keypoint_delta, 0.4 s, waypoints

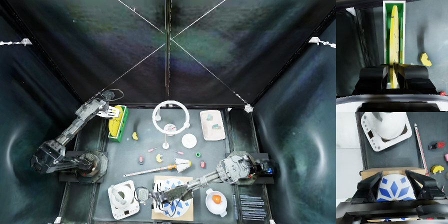R -67 1139 36, -41 91 2, 4 -1 100, 67. L -331 1040 461, 3 98 17, 99 0 -16, 5. Camera 1250, 1 90 43, 100 -1 0

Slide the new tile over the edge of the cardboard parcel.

R500502503500499500501500500 L502506500494500503504500501
